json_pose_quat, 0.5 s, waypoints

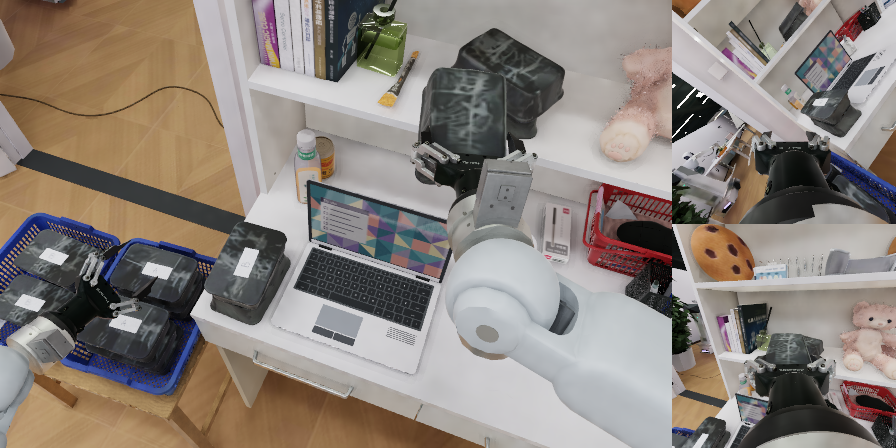R 607 -86 506, 95 16 -27, 16 -99 -1, 101. L 462 419 174, 94 -23 -25, -34 -60 -72, 81. Camera 87 -55 1003, 55 16 -82, 27 -96 0
{"right": {"position": [0.607, -0.086, 0.506], "rotation": [0.053, -0.794, -0.062, -0.602], "gripper": 0.101}, "left": {"position": [0.462, 0.419, 0.174], "rotation": [0.182, -0.677, 0.409, -0.584], "gripper": 0.081}}

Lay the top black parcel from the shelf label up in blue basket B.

{"right": {"position": [0.584, 0.026, 0.484], "rotation": [0.219, -0.669, -0.269, -0.657], "gripper": 0.060}, "left": {"position": [0.504, 0.404, 0.216], "rotation": [0.058, -0.640, 0.355, -0.680], "gripper": 0.082}}
